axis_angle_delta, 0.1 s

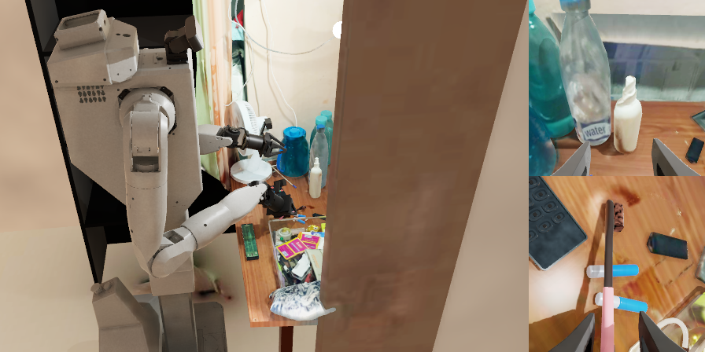R 467 72 42, 64 25 -72, 74 -46 50, 29. L 456 244 231, 95 1 -31, 1 -100 1, 41. Camera 144 -1528 1330, 11 82 -56, 99 -13 0

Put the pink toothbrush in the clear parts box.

right position: -0.2 0.1 -0.5; rotation: 0.37 0.72 0.59 0.7; gripper: 2.7
left gripper: 4.1
